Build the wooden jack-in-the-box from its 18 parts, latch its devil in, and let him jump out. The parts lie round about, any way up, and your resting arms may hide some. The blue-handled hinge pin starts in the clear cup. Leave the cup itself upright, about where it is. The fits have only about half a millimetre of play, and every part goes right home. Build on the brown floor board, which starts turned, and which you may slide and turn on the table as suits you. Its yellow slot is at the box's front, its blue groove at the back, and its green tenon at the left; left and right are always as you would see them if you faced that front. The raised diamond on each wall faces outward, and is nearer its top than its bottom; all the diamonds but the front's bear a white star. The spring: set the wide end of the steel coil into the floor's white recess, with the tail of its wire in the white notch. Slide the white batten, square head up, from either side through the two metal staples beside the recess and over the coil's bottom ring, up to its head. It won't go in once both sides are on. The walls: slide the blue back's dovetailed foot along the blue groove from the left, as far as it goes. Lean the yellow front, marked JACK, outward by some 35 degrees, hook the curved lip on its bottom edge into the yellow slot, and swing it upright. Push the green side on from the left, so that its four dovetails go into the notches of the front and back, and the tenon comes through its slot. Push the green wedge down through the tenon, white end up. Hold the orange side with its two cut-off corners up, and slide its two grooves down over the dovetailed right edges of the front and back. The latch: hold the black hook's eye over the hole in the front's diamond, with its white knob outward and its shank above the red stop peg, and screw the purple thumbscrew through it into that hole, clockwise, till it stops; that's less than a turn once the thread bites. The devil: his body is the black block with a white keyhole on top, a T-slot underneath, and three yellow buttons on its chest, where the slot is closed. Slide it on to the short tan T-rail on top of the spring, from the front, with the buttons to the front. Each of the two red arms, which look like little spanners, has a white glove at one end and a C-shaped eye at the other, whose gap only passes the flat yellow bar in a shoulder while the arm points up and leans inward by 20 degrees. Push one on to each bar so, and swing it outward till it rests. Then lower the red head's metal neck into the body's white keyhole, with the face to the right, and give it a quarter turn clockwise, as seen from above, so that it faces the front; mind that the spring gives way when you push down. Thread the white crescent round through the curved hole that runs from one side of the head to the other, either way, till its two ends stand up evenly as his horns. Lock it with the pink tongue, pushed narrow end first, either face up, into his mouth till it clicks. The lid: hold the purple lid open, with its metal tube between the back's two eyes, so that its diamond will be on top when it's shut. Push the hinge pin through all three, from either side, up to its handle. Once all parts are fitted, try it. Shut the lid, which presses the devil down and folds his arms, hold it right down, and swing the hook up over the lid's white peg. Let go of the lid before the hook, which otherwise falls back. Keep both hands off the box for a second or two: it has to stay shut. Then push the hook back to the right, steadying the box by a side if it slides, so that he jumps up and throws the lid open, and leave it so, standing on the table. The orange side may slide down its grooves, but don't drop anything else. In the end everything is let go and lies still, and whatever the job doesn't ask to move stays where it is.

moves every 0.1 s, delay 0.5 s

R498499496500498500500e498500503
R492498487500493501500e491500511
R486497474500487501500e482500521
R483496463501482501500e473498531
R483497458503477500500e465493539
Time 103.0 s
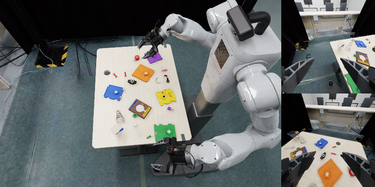C560 R497710441424560473467500594079e618695443 L510710290421559514518500598079e632694308

R486501459505474498500e458488545
R490506466507474496500e455480547
R496511478510475494500e455472547
R500515493513478492500e457465545
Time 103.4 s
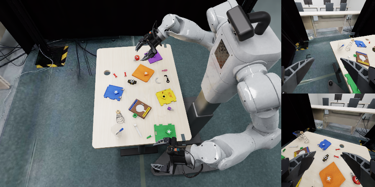C560 R493710434428559464455500589079e613694449 L510710290421559514518500598079e632694308

R502517510515482491500e461459541
R504517525515486490500e467455536
R504514538515490490500e474453531
R504510544515494491500e480456525
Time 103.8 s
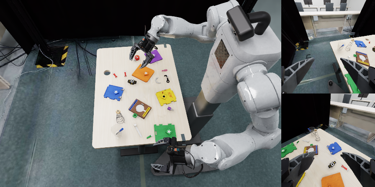C560 R489711419447565445426497568079e598688466 L510710290421559514518500598079e632694308

R503506543513497492500e487462518
R503502536509498494500e492470512
R501500523505499497500e496481507
R500500510e499492503
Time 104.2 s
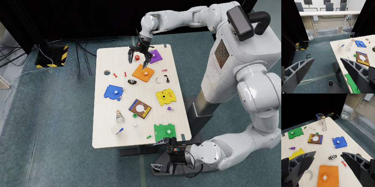C560 R491718423471581449412498547079e584673482 L510710290421559514518500598079e632694308

R501500502
hold
hold
hold
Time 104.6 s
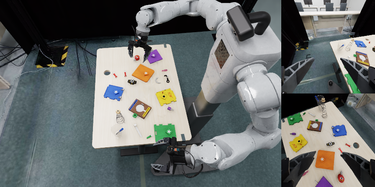C560 R493720438481590461410500543079e578659489 L510710290421559514518500598079e632694308

hold
R499501499e499501499
R500505494499499500500e498504498
R501511485498497499500e495509495
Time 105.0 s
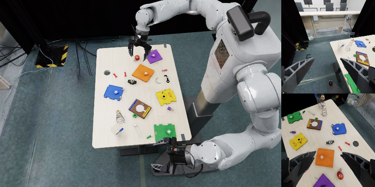C560 R493720440482591462410500543079e578658489 L510710290421559514518500598079e632694308

R502516477497495499500e491513493
R502519468496492499500e487516490
R502521461496490499500e483518487
R503522452496488498500e479519484
R504521444496486499500e474518481
R505520438496483500500e471517478
R507518435498480501500e467514475
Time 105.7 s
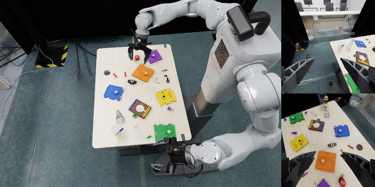C560 R493724433485590458407502538079e575661487 L510710290421559514518500598079e632694308

R509516434499478502500e463510472
R511514435501476503500e461506470
R512514441503474504500e460501468
R513512446505473506500e459495467
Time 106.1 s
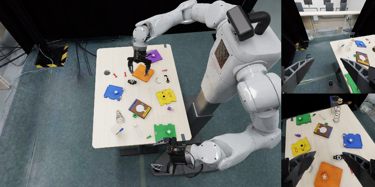C560 R495733414494587451402505520079e567668481 L510710290421559514518500598079e632694308

R511512456508473507500e460490466
R508511465509473508500e462485466
R504511475511474509500e465481467
R499511486513475511500e469478468
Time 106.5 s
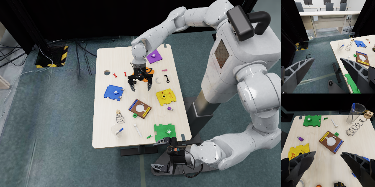C560 R499740388507587452401502488079e553671470 L510710290421559514518500598079e632694308

R495509494513477511500e473476470
R491507501513479510500e477475473
R486505506513482510500e481476475
R484503509512485509500e485478479
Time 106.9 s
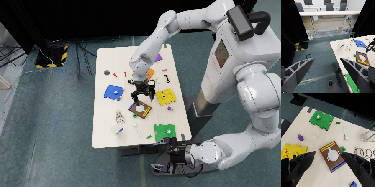C560 R503745372515593465412496452079e538667457 L510710290421559514518500598079e632694308

R485501510510488507500e489482483
R487500509508492506500e492486488
R492500506505495504500e495491492
R496500502502498502500e498496496
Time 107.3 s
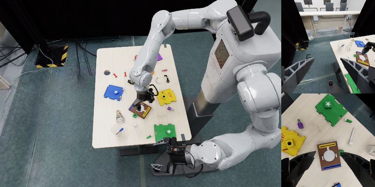C560 R502749370509599486432496427079e528659446 L510710290421559514518500598079e632694308

R498500501
hold
hold
hold
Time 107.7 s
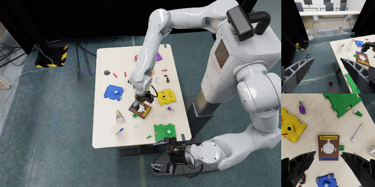C560 R497749373501600499444500417079e524652440 L510710290421559514518500598079e632694308

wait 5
R499507500
R499513500
R501519500
R501519500500499499500
R501517501
R501512501
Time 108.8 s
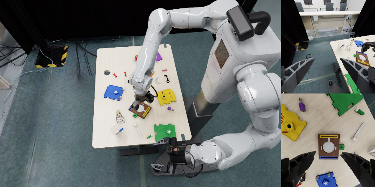C560 R496750373500600500444500417079e523652439 L510710290421559514518500598079e632694308

R502510500
R501509500
R501508500
R501507500
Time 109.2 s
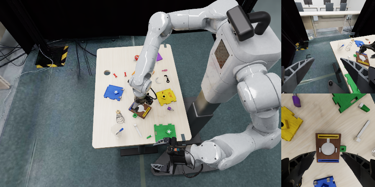C560 R495756373500600500445499416079e524655437 L510710290421559514518500598079e632694308

R501506500
R501506501
R501505500
R502506500
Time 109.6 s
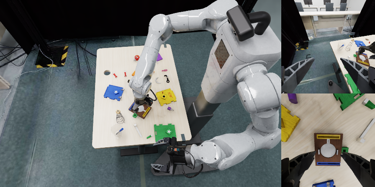C560 R495760373500600500445500417079e524657436 L510710290421559514518500598079e632694308

R502504500
R502502501501499500460
R501501500500499500460
R501500500500500499460
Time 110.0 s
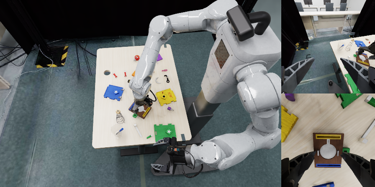C560 R495762373500600500445500417079e524658435 L510710290421559514518500598079e632694308

R501500500500500499460
R501500500500500500460
R501500500500500500460
hold
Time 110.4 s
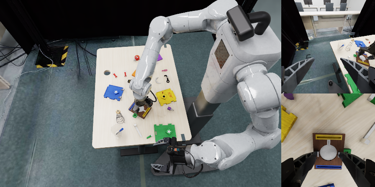C560 R495763373500600500445500416065e525658434 L510710290421559514518500598079e632694308

hold
hold
hold
R500495500
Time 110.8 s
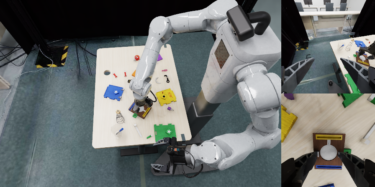C560 R495763373500600500446500416064e524658434 L510710290421559514518500598079e632694308

R500490500
R498482499500498500490
R497477499499497501490
R496480498499491501490
R496486499500487500490
R496493501500484501490
R497497501500482501490
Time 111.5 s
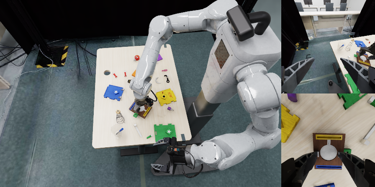C560 R496761374500600501446501416064e524657435 L510710290421559514518500598079e632694308

R498499501500481500490
R497499501500481500490
R497499500500481501490
R497499500500481501490
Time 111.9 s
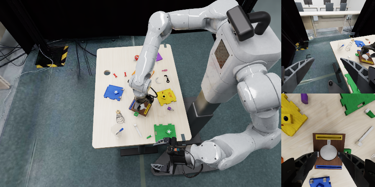C560 R496755374500600501459501409064e523653437 L510710290421559514518500598079e632694308

R498499500500481500490
R497499500500481500490
R496499500499481501490
R497499501499481501490
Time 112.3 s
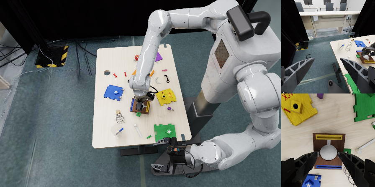C560 R495755374500600501486501401064e522651437 L510710290421559514518500598079e632694308

R498499501500482500490
R497499502501482500490
R496499501500481501490
R497499500500481501490
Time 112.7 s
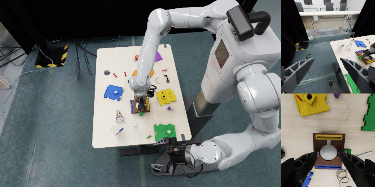C560 R495756375500600500515500401064e522649436 L510710290421559514518500598079e632694308

R498501501500485500490
R498504500500487500490
R498507500500492500490
R500509499
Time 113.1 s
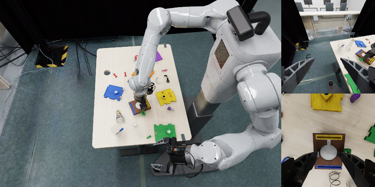C560 R495756375500600500541500409064e521647436 L510710290421559514518500598079e632694308

R500508499e498497492
R499506499e498495491
R497504500
R497504500
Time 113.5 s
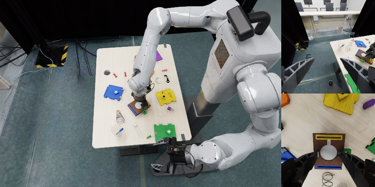C560 R494757376500600500560500420064e521646435 L510710290421559514518500598079e632694308

R499504499
R499504498
R498504498
R498504499e498496493
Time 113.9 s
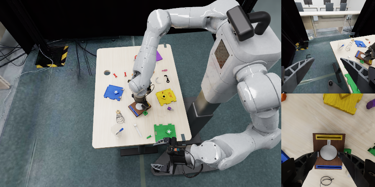C560 R495760376500600500561500421064e521647433 L510710290421559514518500598079e632694308

R499502499e498495495
hold
hold
hold
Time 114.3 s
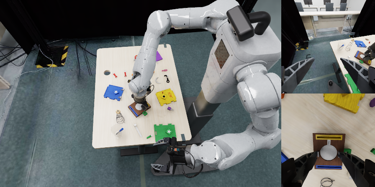C560 R494762376500600500561500421064e521647432 L510710290421559514518500598079e632694308

R499500500500500501514
R499500500500500501512
R499500500500500500510
hold
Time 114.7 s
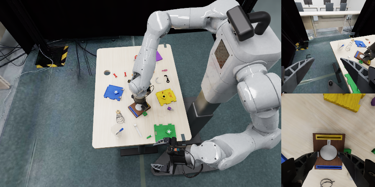C560 R494763375500600500561500421064e520647431 L510710290421559514518500598079e632694308

hold
hold
hold
hold
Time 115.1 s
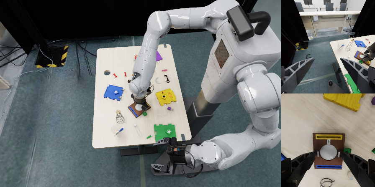C560 R494763375499600500561500421074e520647431 L510710290421559514518500598079e632694308

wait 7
R500496500
R500493500
R498482499
R496474498500502501500
R491461492500505502460
R488453489500507502460
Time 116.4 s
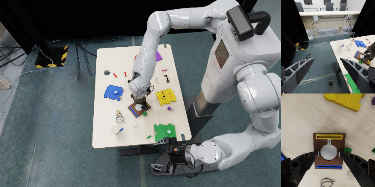C560 R494763375500600500561500421074e520646431 L510710290421559514518500598079e632694308

R484450486500509502472e497466495
R483451487500510503491e498466492
R483463488501512504500
R486475489501515504500
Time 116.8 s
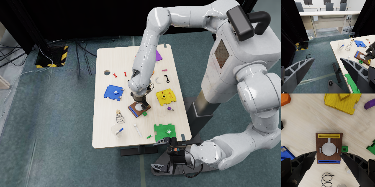C560 R494755375500600501559501420068e520641432 L510710290421559514518500598079e632694308

R488487489501517504500
R489493490501518504500
R490497490500518504500
R491498490500518504500
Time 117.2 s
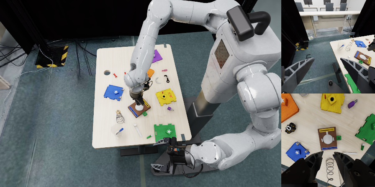C560 R488737371498600502547503412034e519631430 L510710290421559514518500598079e632694308

R492498490500518504500
R492498490500518505500
R492498490500518505500
R492498490499518504500
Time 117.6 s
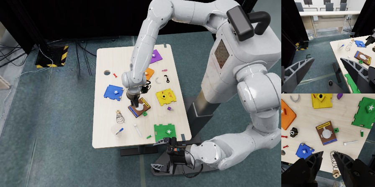C560 R483732367493600505523507403034e519628425 L510710290421559514518500598079e632694308

R492498490499518504500
R492498491499519505500
R491496488499518505500
R489493488499518505500
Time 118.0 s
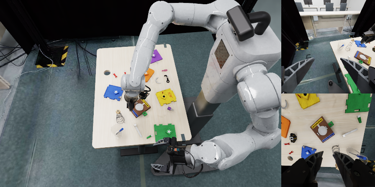C560 R479732364487599508496508400034e519630421 L510710290421559514518500598079e632694308

R485485484498517505500
R483479482498516504500
R485480484498512503500
R489484488499508503500
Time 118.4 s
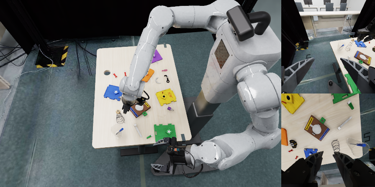C560 R475731361483598512469506405034e519632415 L510710290421559514518500598079e632694308

R495492494499504501500
R499497496
hold
hold
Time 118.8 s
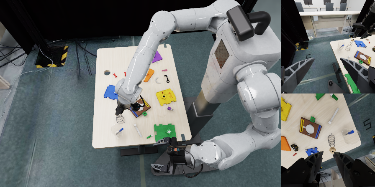C560 R469725355479597514448502415034e520633408 L510710290421559514518500598079e632694308

hold
hold
hold
hold
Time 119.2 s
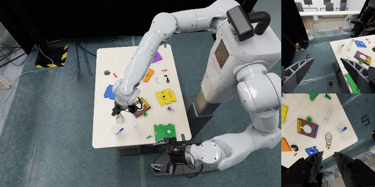C560 R467722353478597515444500417034e521632405 L510710290421559514518500598079e632694308

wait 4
R498506502500499500500
R496513503500498500500
R494519505501497500500
R495519505
R496517504501498500500
R497512503
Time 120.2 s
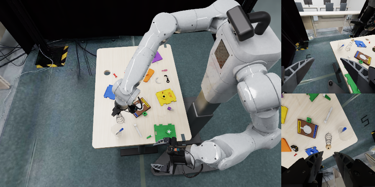C560 R467722353479597514444500417034e521633405 L510710290421559514518500598079e632694308

R498509502
R498508501
R498508502
R498507502
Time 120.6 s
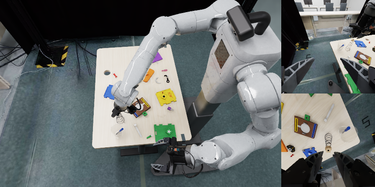C560 R465728354479597514447500415034e521636404 L510710290421559514518500598079e632694308

R498505502
R498505501
R498505501
R498506501
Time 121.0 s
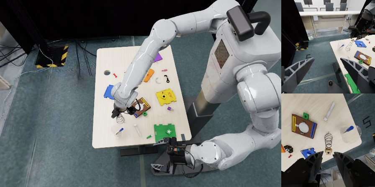C560 R465732354479597514447501415034e522639404 L510710290421559514518500598079e632694308

R498504501
R499502501500499500466
R499500501500499500466
R499500501500500500481
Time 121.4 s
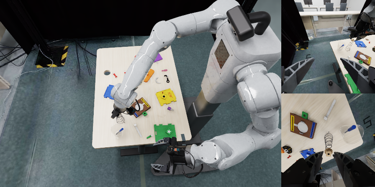C560 R464734355479597514447501415034e522640403 L510710290421559514518500598079e632694308

R499500502500500500486
R499500501500500501486
R499500501500500501486
hold
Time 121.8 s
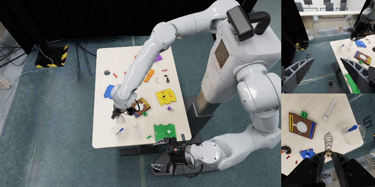C560 R464735355479597513448501415018e522641402 L510710290421559514518500598079e632694308

hold
hold
hold
L497500506500502500500e497501498
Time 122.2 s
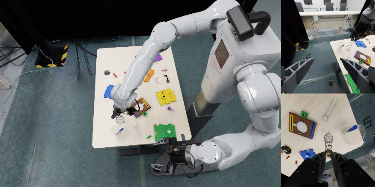C560 R464735355479597513448500415015e522641403 L510710290421559514518500598079e632694308

L488500521501508499500e488504491
L479500540501516498500e475507481
L473500555499523497500e463508474
L475501563497528495500e454506469
L481503562495529493500e448501465
L488507553491528490500e446494463
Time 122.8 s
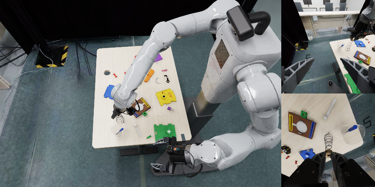C560 R464735355479597513448500415015e522641403 L509710292422560517520499598079e630694307

L496511539488526488500e447488464
L501512523486522488500e452483466
L504514507485516488500e460480470
L505513496486511489500e468479475
